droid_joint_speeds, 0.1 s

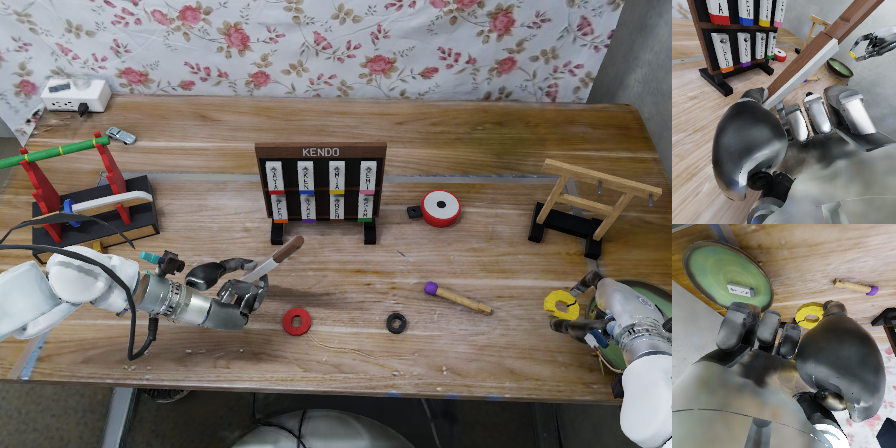R joints -103 -25 24 -151 -49 -40 36, 373 -385 154, 48 37 -79, -67 74 -6, 49, tips 27 -130 248, 26 -193 248, 29 -143 144, 51 -138 138, 63 -148 117. L joints 31 73 53 -111 168 15 46, 469 101 117, 78 -62 -13, -60 -65 -47, 11, tips -39 158 225, -39 180 226, -14 157 133, 6 160 130, 24 168 117. Camera 32 -28 877, 57 0 -82, -1 -100 0

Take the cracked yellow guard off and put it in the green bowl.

[0.18, -0.04, -0.06, 0.18, -0.23, -0.43, 0.22, 0.66, 0.000, 0.000, 0.000, 0.000, 0.000, 0.000, 0.000, 0.000, 0.000, 0.000, 0.000, 0.000, 0.000, 0.000, 0.000, 0.00, 0.00, 0.00, 0.00, 0.00, 0.00, 0.00, 1.00, 0.000, 0.000, 0.000, 0.000, 0.000, 0.000, 0.000, 0.000, 0.000, 0.000, 0.000, 0.000, 0.000, 0.000, 0.000]
